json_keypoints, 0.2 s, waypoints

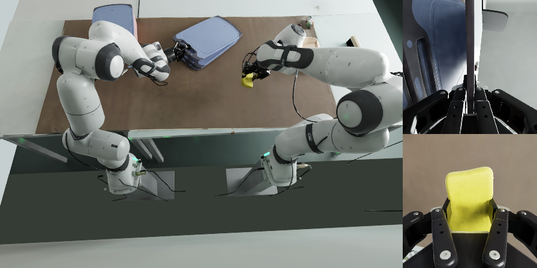R 375 -256 102, 6 37 -93, -15 -92 -37, 51. L 611 48 79, 58 -79 -17, 12 -13 99, 8. Camera -289 23 1041, 36 -2 -93, -4 -100 1
{"right": {"points": [368.5, -300.1, 213.8, 380.5, -223.3, 115.7, 369.9, -288.6, 89.2]}, "left": {"points": [540.8, 142.7, 99.8, 612.6, 45.8, 93.0, 609.4, 49.3, 65.8]}}

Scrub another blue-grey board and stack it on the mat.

{"right": {"points": [367.8, -299.4, 214.1, 376.7, -240.8, 108.6, 372.1, -269.6, 96.9]}, "left": {"points": [542.3, 137.5, 127.5, 614.6, 36.7, 134.9, 605.9, 46.5, 71.6]}}
